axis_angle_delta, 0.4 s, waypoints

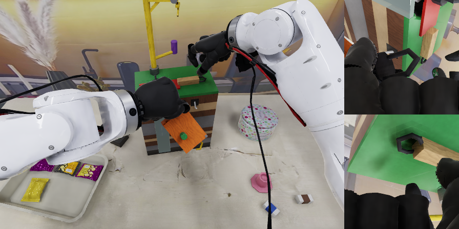R 579 -79 326, -8 45 -89, -99 -14 1, 28, tips -32 -125 206, -19 -153 203, -30 -119 117, -5 -123 123, 0 -119 94. L 437 10 313, 47 -12 -88, 49 -79 37, 26, tips -5 122 219, 0 151 207, -11 112 130, -3 124 111, 16 121 105. Camera 71 -10 673, 69 2 -72, -2 -100 -4

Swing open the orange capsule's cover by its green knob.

right rotation: 0.40 0.50 -0.77 0.1; gripper: 3.0; thumb: 0.0 0.0 0.0; index: 0.0 0.0 0.0
left position: -4.5 1.2 -11.2; rotation: -0.51 0.72 0.47 27.4; gripper: 0.0; thumb: -0.1 0.0 0.0; index: 0.0 0.0 0.0
